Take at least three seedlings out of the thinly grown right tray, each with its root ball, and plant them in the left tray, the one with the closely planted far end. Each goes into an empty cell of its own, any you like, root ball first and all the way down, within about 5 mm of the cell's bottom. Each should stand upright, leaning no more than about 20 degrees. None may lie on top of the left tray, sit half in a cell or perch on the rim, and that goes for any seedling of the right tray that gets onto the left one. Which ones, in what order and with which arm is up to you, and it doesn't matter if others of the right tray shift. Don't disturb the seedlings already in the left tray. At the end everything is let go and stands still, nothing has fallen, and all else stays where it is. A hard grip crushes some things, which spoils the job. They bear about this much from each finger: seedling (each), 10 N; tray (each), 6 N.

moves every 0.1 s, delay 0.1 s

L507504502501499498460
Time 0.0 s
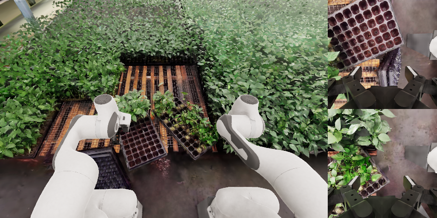C552 R586704362501600501502501400085e587619243 L434702359498600502501502400085e439619239

L514508503501497496460
L525514506502496493460
L531517508502495491460
L526515507502496492460
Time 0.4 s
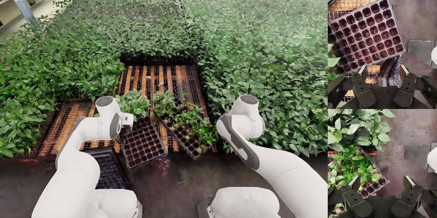C552 R586704362501600501502501400085e587619243 L441706361506600504506504400058e438618240

L525515507502496493460
L528514508502495492469
L533518508502495490478
L532519508502494490487
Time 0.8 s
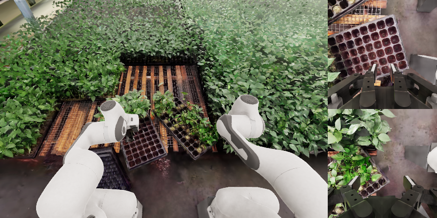C552 R586704362501600501502501400085e587619243 L452712364517598508513505401022e436617244

L531518509503494491500
L532517509503495491500
L533517509503495491500
L532518508502494490500
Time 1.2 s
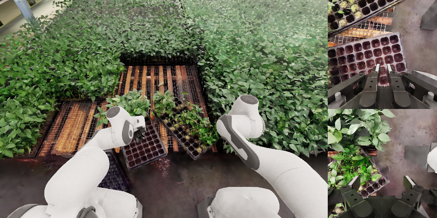C552 R586704362501600501502501400085e587619243 L467720368530594514523507403013e434614252

L532518508502494490500
L531518509503495490500
L531517509503495491500
L531517508503495491500
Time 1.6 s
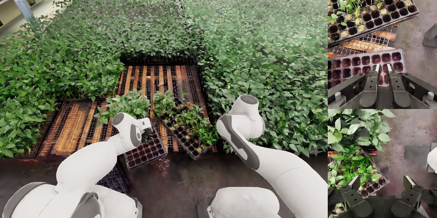C552 R586704362501600501502501400085e587619243 L478726371540590519531506405013e433612261

L532517509503495490500
L532517510503494490500
L531517511503494490500
L532516511503495491500
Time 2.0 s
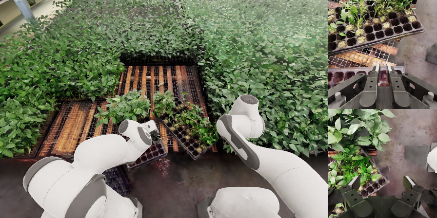C552 R586704362501600501502501400085e587619243 L493734375551582527541505409013e437611277

L531517511503495490500
L531517510503494491500
L531517510503494491500
L532516510503495491500
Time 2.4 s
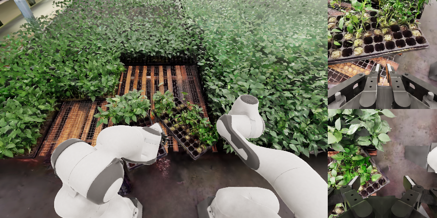C552 R586704362501600501502501400085e587619243 L504740378558574533548502412013e445612288

L531517510503495490500
L530518510503494491500
L531517509503494491500
L530516508503495492500
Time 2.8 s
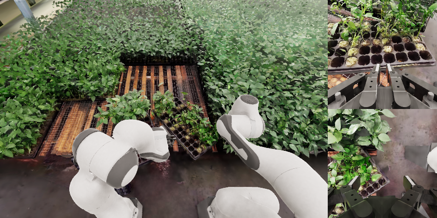C552 R586704362501600501502501400085e587619243 L519748382566563542555498417013e454617299

L518510506502497495500
L513508505501497496500
L515506505501497495500
L517510505502497496500
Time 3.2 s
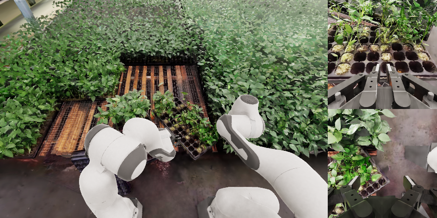C552 R586704362501600501502501400085e587619243 L526751385568556546559495419013e460620304

L514511504501497497500
L510505504501498497500
L507503502
L505504502501499498500
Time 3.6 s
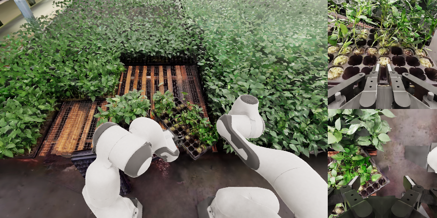C552 R586704362501600501502501400085e587619243 L530755386569553548560494421013e463622307

L506503503
L507504502501498498500
L507504502
L507504502501499498500
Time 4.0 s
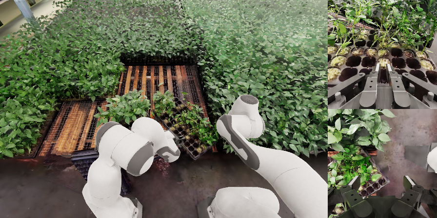C552 R586704362501600501502501400085e587619243 L532756386570551550562493422013e464623309

L504503501
L501501501
hold
hold
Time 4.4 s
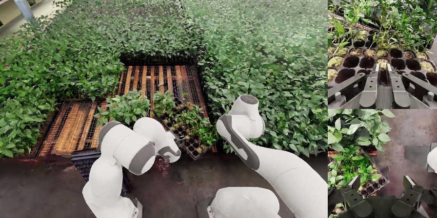C552 R586704362501600501502501400085e587619243 L534756387570550551562492422013e466625310

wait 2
L507501505
L514502510
L524504516
L526505517
L518503512
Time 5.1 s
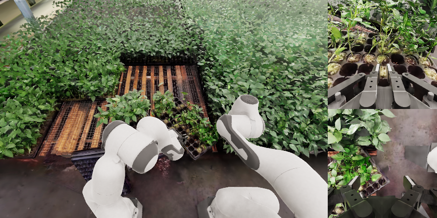C552 R586704362501600501502501400085e587619243 L540757391570549551562493422013e468627312

L514503510
L513503509
L513504509
L511506507
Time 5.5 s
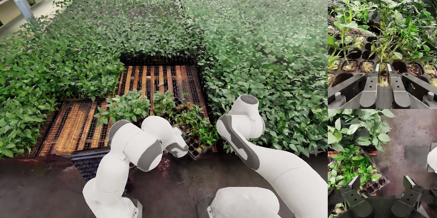C552 R586704362501600501502501400085e587619243 L546758396570550551562493422013e472631315

L508505505
L508505505
L506504503
L505504503e509504498
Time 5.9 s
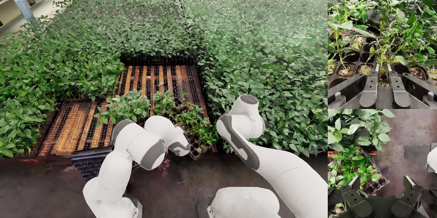C552 R586704362501600501502501400085e587619243 L549759398570550551562493422013e474633316

L505504503e509505498
L507505503
L506505504
L503503504
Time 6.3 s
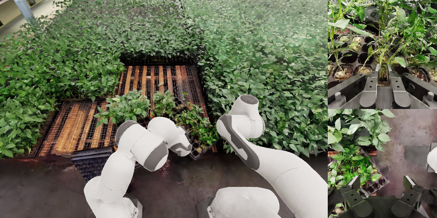C552 R586704362501600501502501400085e587619243 L551761399570550551562493422013e477635316

L502501501
L501501499500500500491
L501501499500500500491
L501501499500500500494
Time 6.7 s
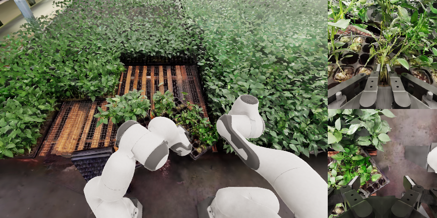C552 R586704362501600501502501400085e587619243 L551761400570550551562493422007e477635317

hold
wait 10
L496498497
L492495494
L489492493
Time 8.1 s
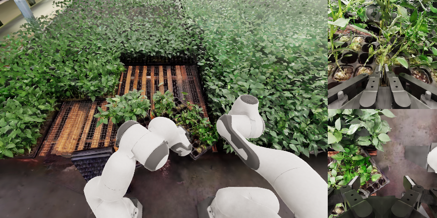C552 R586704362501600501502501400085e587619243 L551761399570550551562493422004e477635316

L489489494
L493488497
L497485499
L498477501
